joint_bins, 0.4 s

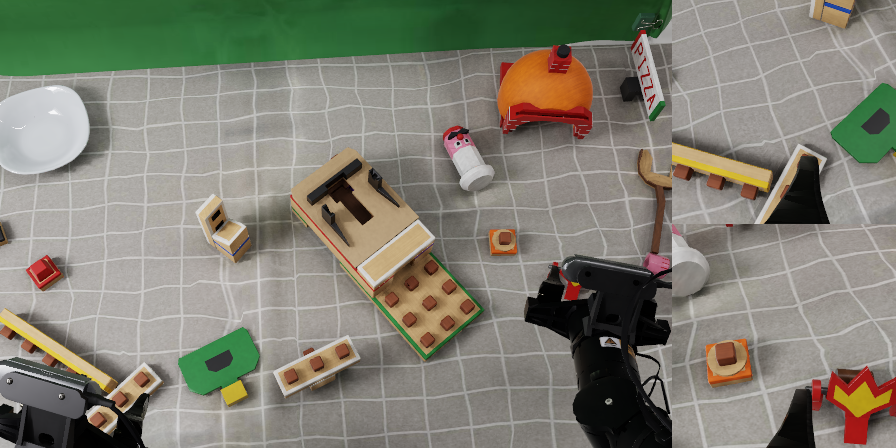R joints 25 85 -31 81 -32 -53, 347 -259 90, 76 -22 -61, -26 -97 2, 70. L joints 2 48 -33 -25 39 36, 242 249 168, 65 -24 -72, -34 -94 0, 57. Camera 94 41 929, 38 -3 -92, -7 -100 0

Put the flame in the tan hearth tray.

119 141 116 145 132 118 175 128 128 128 128 128 128 147
